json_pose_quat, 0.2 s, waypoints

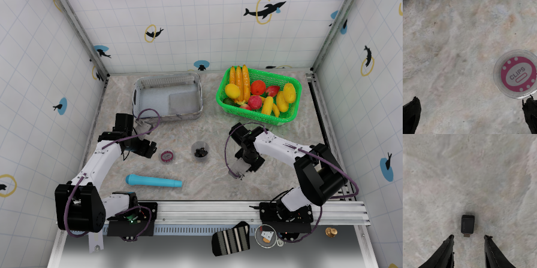R 181 -168 44, -2 -1 -100, 68 74 -2, 27. L 255 264 98, 37 -17 -91, -41 -91 0, 92. Camera -176 -29 971, 48 5 -87, 2 -100 -5
{"right": {"position": [0.181, -0.168, 0.044], "rotation": [0.005, -0.363, -0.932, 0.010], "gripper": 0.027}, "left": {"position": [0.255, 0.264, 0.098], "rotation": [0.044, 0.957, -0.203, 0.201], "gripper": 0.092}}

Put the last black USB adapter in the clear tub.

{"right": {"position": [0.183, -0.167, 0.045], "rotation": [0.001, -0.363, -0.932, 0.005], "gripper": 0.026}, "left": {"position": [0.256, 0.264, 0.099]}}
